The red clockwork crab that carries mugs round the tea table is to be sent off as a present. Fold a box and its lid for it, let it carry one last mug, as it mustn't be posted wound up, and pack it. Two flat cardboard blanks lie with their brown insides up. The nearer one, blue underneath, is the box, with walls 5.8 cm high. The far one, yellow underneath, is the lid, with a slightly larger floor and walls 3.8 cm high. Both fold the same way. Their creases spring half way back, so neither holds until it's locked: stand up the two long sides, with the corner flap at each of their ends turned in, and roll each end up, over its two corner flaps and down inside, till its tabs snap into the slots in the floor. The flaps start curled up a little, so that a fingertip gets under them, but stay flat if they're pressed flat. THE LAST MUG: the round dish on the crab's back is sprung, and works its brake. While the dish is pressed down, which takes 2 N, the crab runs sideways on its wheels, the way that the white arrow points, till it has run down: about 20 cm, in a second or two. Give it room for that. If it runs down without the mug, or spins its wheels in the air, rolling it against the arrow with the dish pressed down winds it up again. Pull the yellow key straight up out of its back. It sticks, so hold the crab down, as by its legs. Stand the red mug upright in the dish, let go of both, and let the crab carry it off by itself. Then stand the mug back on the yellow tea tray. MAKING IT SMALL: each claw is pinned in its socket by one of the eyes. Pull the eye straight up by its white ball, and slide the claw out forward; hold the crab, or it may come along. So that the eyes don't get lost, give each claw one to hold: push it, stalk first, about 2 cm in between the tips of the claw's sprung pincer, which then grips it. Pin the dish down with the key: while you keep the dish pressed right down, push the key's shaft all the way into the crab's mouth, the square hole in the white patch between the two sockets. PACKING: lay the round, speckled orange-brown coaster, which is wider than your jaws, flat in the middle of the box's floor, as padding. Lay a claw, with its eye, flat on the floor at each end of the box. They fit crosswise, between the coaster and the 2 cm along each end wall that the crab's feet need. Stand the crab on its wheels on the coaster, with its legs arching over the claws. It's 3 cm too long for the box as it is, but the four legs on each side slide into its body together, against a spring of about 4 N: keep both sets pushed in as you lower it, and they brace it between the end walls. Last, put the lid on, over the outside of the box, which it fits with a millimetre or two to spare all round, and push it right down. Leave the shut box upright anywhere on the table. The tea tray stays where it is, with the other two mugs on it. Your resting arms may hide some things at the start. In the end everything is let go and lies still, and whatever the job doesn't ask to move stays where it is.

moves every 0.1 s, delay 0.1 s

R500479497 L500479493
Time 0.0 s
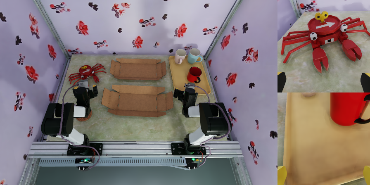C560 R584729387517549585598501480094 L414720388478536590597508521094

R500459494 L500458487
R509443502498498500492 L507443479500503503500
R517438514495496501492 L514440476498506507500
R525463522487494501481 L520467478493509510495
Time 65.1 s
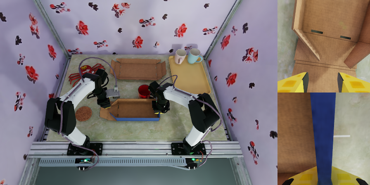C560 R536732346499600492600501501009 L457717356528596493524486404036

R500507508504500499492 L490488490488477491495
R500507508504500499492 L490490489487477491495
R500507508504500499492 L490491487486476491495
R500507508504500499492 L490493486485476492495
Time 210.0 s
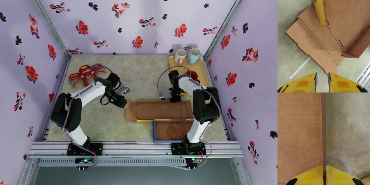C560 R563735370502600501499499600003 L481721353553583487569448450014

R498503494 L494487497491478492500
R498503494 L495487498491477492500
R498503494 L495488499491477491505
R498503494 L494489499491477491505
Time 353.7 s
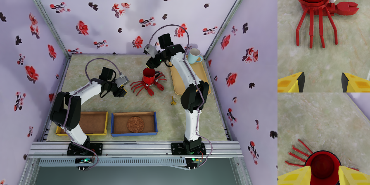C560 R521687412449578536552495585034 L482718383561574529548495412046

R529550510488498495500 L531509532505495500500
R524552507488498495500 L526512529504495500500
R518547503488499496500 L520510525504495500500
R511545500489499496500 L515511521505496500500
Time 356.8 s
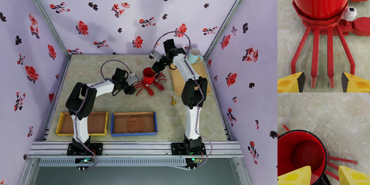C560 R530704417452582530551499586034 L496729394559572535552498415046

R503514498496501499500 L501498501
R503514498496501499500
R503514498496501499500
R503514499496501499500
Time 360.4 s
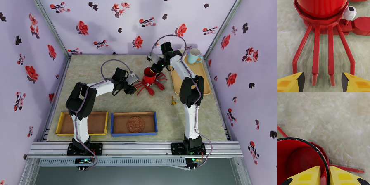C560 R527712420451582529550500586009 L496728395559572536552499415046

R500513498497502498494
R500513498497501498495
R500513498497501498495
R500513498497501498495
R500513498497501498495
R500513498497501498495
R500513498497501498495
R500512498497501498495
R500512498497501498495
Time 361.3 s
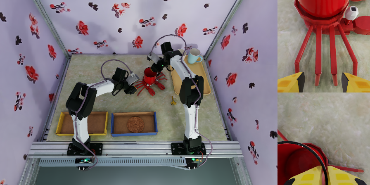C560 R527712421451582529551500586006 L496728395559572536552499415046

R501512498497501498495
R501512498497501498495
R501512499497501498495
R501512498498501498495
R502512498498500498495
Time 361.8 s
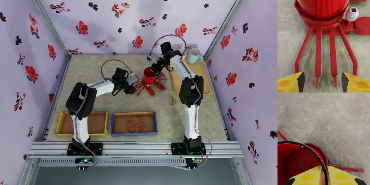C560 R527712420451582529552501586006 L496728395559572536552499415046

R502512498498500498495
R501512498498500497495
R502512498498500497495
R501497498498500497495
R501482499498500497495
R501474498498500498495
R502459497
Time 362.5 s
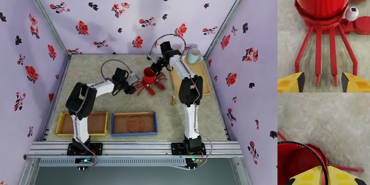C560 R526712421452583528552501585006 L496728395559572536552499415046

R502445494
R503438493
R518445491502504501495
R532457487500507501495
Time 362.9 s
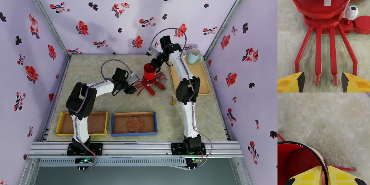C560 R526704424454584528552500585006 L496728395559572536552499415046

R536466486499508501495
R545456490503511502495
R549444495509512503495
R538441496511509503495
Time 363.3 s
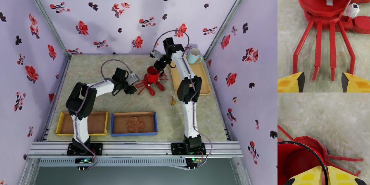C560 R536708420458588522559508580006 L496728395559572536552499415046

R535445501512509503495
R536450504513510503495
R539451502512511503495
R541447502513511503495
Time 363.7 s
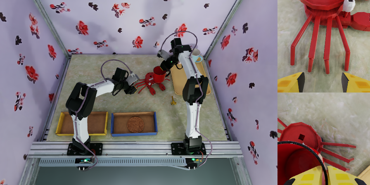C560 R545709420461589524565509575006 L496728395559572536552499415046

R546446505514512502495 L503504503
R548449504514513502495 L507507505
R543450503514512501495 L509509506
R545449504515512501495 L513511509
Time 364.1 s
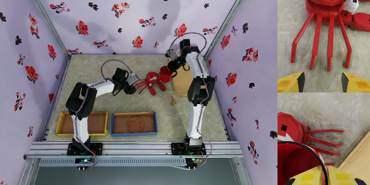C560 R558709420463589528574509567006 L497728394560572535552499415046

R549450505515512500495 L514512513
R545450505514511500495 L513510514
R544446505515512500495 L509506512501499499491
R543444505516512500495 L505503509501499499491
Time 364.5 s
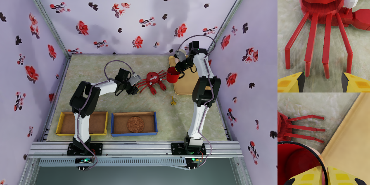C560 R572711420469589532582508557006 L500732396560573534552498414045

R539444504515511500495 L503502507501499499482
R543444504515511500495 L503501507501500499482
R545444504515512500495 L503502507501500500482
R541444505516511499495 L503502507501500500485
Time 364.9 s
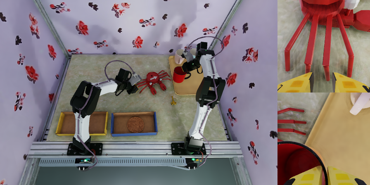C560 R584711420473590535587507548006 L500732396560572535552498415021

R543446505515512499495 L503502507501500500487
R544447505515512498495 L502503506501500500491
R540448505515511498495 L502504505
R540458506515510498495 L502507505
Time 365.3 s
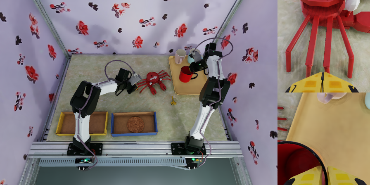C560 R597711420478589539593506537006 L501731396560572535552498415000

R538469507514510498495 L502509505
R528470507513507498495 L502510505
R518481506513505498495 L501510504
R510486508513502498495 L501509503
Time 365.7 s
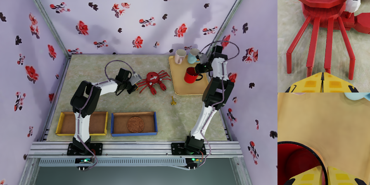C560 R606715419482589542596505529006 L501732397560571536552499415000

R506487508513501498495 L501508503
R507477511514501498495 L501509503
R507477513514501497495 L501509503
R507482510512501497495 L501509503
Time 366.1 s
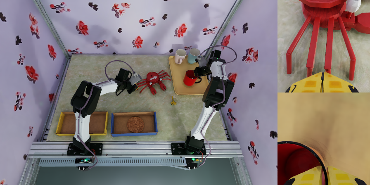C560 R607721419482588544596505528006 L501732397560571536552499415000

R507486508510501498495 L500509503
R507488506508501498495 L501508503
R506491505507501498495 L500507502
R506494503506501498495 L501504502
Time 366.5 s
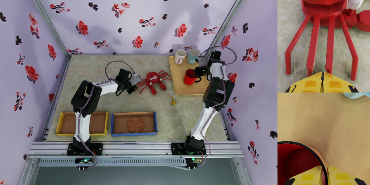C560 R607721421483585549596503529006 L501733397560572535552499415000

R506497502504501498495 L501504502
R507500501503501498495 L501503502
R506503500 L501503503
R507503499 L501504502
